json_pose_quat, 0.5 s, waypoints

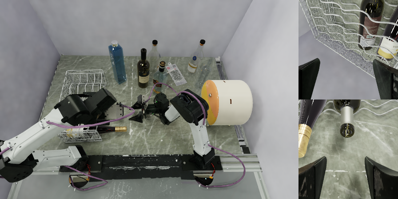R 263 67 42, -4 100 -8, 100 4 0, 60. L 191 224 252, 62 5 -78, -78 -1 -62, 86. Camera -189 1 931, 52 -4 -85, -1 -100 4
{"right": {"position": [0.263, 0.067, 0.042], "rotation": [0.490, -0.509, -0.531, -0.469], "gripper": 0.060}, "left": {"position": [0.191, 0.224, 0.252], "rotation": [0.247, -0.676, 0.658, -0.219], "gripper": 0.086}}

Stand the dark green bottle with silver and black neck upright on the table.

{"right": {"position": [0.267, 0.080, 0.044], "rotation": [0.496, -0.499, -0.527, -0.477], "gripper": 0.061}, "left": {"position": [0.193, 0.231, 0.266], "rotation": [0.262, -0.672, 0.649, -0.241], "gripper": 0.087}}
